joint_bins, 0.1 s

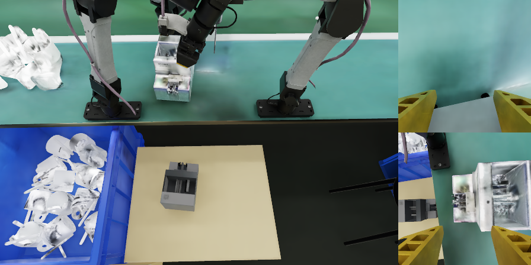R joints 79 86 81 -58 -1 -2, 64 48 212, 7 45 -89, 99 -14 0, 56. L joints -36 108 70 -50 16 -30, 248 74 37, -13 -24 -96, -9 -96 25, 66. Camera -447 11 691, 46 -1 -89, -2 -100 0

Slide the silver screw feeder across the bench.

128 128 128 128 128 128 148 128 128 128 128 128 128 178
